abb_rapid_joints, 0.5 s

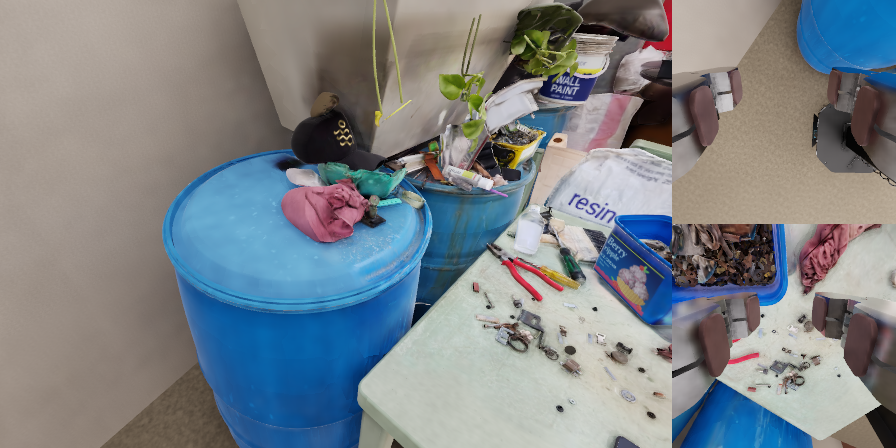R joints 44 57 117 47 138 -93 -93, 488 -650 199, 1 0 -100, -100 9 -1, 66. L joints -80 22 18 -103 54 -124 136, 267 511 272, 30 -2 -96, 0 -100 2, 102. Torso joints 24. Base. Camera 56 -1 578, 83 0 -56, 0 -100 0
T_ROB_R: MoveAbsJ [44.4,57.0,116.6,46.9,138.4,-92.7,-92.7], vmax, fine, tool0;
T_ROB_R: g_MoveTo 66.0;
T_ROB_L: MoveAbsJ [-80.4,21.8,17.8,-102.6,54.5,-123.5,135.6], vmax, fine, tool0;
T_ROB_L: g_MoveTo 102.0;
Set_torso [24.1];
Set_base [0.0,0.0,0.0];

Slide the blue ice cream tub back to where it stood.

T_ROB_R: MoveAbsJ [42.8,55.7,117.1,43.6,137.2,-93.7,-96.5], vmax, fine, tool0;
T_ROB_R: g_MoveTo 71.0;
